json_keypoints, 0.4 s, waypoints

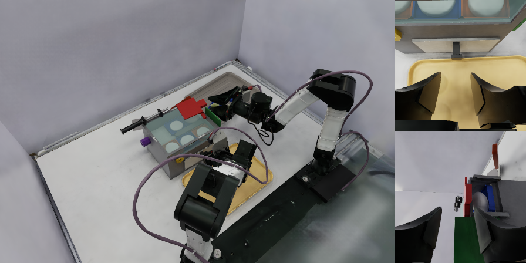R 413 -94 190, 96 29 -2, 1 -9 -100, 58. L 251 41 85, 87 -4 -49, -5 -100 -1, 55. Camera -154 415 903, 52 -39 -76, -61 -80 0
{"right": {"points": [297.7, -128.2, 191.9, 412.3, -90.0, 228.3, 412.9, -97.2, 150.8]}, "left": {"points": [146.7, 45.1, 144.0, 249.2, 3.2, 84.6, 252.8, 77.9, 85.2]}}

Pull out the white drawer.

{"right": {"points": [297.1, -134.7, 183.9, 413.8, -99.1, 215.9, 411.9, -108.1, 138.9]}, "left": {"points": [148.3, 39.3, 146.3, 253.1, -0.4, 89.5, 254.8, 74.5, 89.6]}}
